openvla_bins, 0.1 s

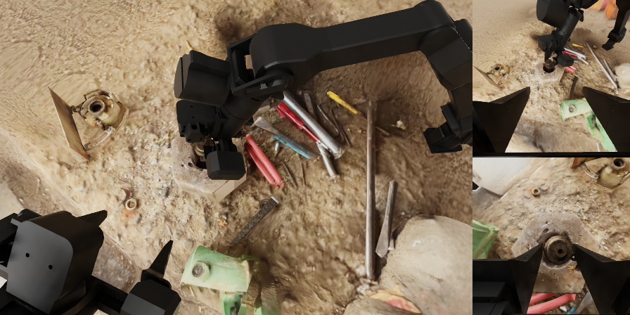R -60 -20 528, -45 43 78, -17 -90 40, 43. L -121 89 309, 30 -36 89, 92 35 -17, 86. Camera 592, -1 -41 -91

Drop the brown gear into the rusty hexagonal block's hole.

128 128 129 128 128 128 0 128 128 128 128 128 128 255
